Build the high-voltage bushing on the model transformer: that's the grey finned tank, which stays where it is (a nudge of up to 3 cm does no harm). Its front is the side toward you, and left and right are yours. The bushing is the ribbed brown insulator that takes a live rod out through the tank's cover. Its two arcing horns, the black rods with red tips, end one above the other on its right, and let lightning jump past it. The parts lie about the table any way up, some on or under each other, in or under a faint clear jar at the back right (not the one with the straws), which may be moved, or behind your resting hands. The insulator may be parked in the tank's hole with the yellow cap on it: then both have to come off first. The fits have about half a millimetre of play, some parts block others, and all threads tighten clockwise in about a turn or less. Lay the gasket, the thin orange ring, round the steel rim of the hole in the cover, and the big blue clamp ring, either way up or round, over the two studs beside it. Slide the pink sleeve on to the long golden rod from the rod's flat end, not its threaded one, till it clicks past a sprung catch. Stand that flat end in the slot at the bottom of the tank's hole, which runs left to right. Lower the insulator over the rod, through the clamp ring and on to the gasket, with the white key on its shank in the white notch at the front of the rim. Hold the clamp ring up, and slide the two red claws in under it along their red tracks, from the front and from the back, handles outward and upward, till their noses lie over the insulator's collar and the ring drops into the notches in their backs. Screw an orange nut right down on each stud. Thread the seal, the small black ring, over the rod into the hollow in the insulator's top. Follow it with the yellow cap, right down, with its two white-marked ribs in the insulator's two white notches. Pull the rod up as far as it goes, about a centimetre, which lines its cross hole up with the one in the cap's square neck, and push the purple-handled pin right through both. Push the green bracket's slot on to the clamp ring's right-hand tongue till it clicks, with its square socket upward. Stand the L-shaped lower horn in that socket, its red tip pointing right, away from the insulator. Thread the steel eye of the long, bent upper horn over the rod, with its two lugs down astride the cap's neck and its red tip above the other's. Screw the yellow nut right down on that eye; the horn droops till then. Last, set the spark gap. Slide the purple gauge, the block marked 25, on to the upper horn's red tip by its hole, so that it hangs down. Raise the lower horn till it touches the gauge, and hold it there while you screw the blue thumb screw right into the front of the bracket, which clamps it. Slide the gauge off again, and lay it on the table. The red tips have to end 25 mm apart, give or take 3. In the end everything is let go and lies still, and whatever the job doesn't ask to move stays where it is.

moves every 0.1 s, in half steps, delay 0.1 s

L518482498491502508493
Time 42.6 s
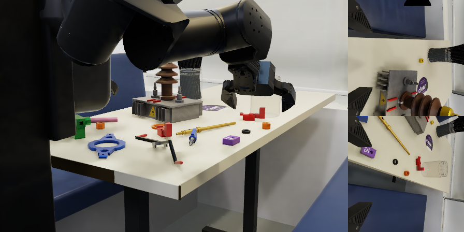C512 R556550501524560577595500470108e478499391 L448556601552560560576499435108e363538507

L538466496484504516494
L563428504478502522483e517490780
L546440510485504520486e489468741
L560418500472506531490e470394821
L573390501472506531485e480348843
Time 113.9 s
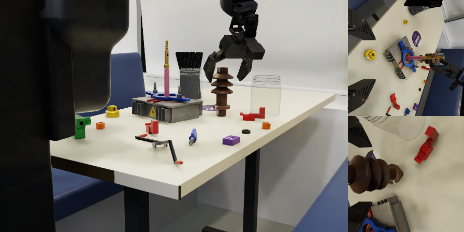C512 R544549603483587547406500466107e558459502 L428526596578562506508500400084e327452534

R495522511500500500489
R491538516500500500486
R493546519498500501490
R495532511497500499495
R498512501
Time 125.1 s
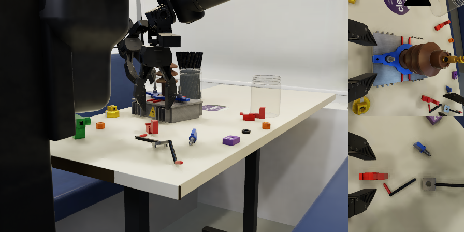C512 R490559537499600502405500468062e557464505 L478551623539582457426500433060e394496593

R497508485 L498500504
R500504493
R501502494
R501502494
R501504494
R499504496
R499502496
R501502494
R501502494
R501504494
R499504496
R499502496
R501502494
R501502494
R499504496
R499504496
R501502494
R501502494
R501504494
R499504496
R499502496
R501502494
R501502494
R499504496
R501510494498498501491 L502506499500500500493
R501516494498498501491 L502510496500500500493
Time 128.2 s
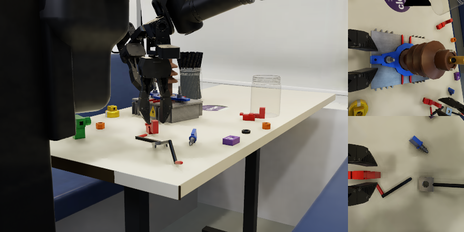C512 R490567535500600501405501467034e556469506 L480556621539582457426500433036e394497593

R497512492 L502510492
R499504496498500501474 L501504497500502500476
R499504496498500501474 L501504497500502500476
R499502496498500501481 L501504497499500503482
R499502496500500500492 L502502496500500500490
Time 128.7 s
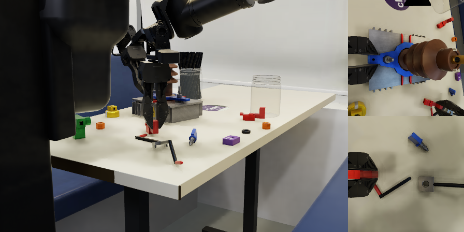C512 R489569535500600500405500467016e556471506 L480558620539582457426500433020e395498593

R499502496500498500491 L502502496500502500490
R499502496498498501491 L502502496500502500490
R499490496 L502492496
R499476498 L502480496
R486466522501520497490 L502472496
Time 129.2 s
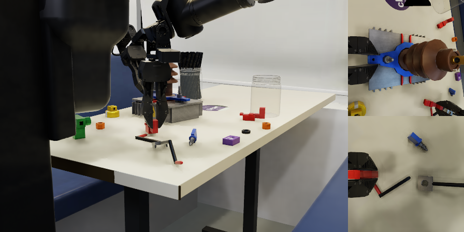C512 R489568534499600500406499467016e556471506 L480557620538582457426500433020e395497593

R472462541501538497490 L502468496
R461470557500548500490e485508517 L502478496
R458478567500554500490e483520521 L503488498e498486504
R451484567498558501490 L502496496e498488504
R450484565500558500490
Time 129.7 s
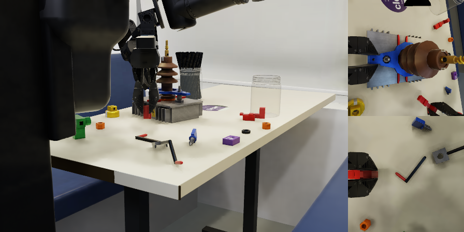C512 R483561546500600500400500501016e554470509 L480553620538582457426500433020e394495593

R451482567500558500490
R450482565500558500490 L503498498
R449482568500558500490e457528536 L503498498
R450482565498556501490e449530539
R461488560499546503490
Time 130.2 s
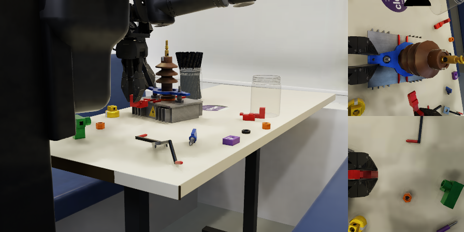C512 R471555566501600500418501558016e544473518 L480553620538582457426500433020e394494594

R481492558500536500490
R500498539500520500490
R506502520
R505504504
R503504501
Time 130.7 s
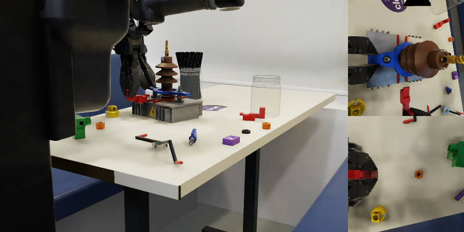C512 R468553576500600500433500574016e538475522 L480553620538582457426500433020e394494594

hold
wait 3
R503504501
R506506506
R506504506
R506504506498500501490
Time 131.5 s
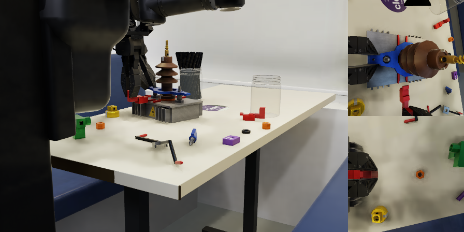C512 R469554577500600500433500574016e538475522 L480553620538582457426500433020e394494594

R506506506
R506504506
R505502504
R508502504
R506502506
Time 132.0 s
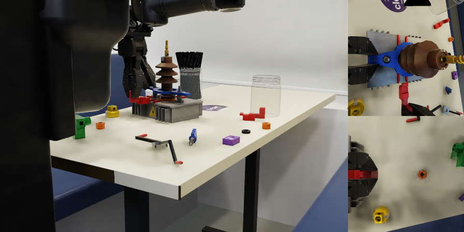C512 R470555578499600499432500574016e538476522 L480553620538582457426500433020e394494594

R506502506
R507502507
R506502506
R506502506
R510500508
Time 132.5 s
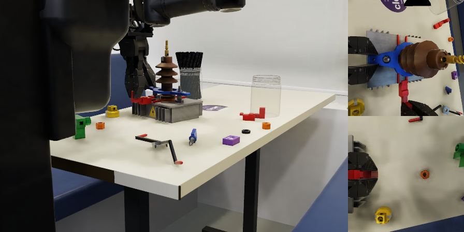C512 R471555579499600499432500573016e538476522 L480553620538582457426500433020e394494594

R510500508
R512500511
R516500513
R516500513
R500500500500500500490
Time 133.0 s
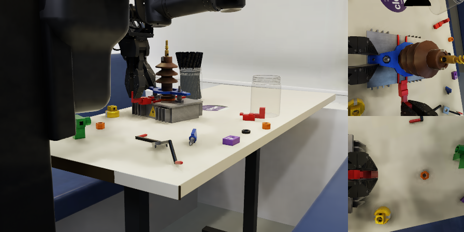C512 R471555579498600498431500572016e538476522 L480553620538582457426500433020e394494594

hold
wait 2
R494498494502502499490
R487496487503506498490
R492496491
R498498501
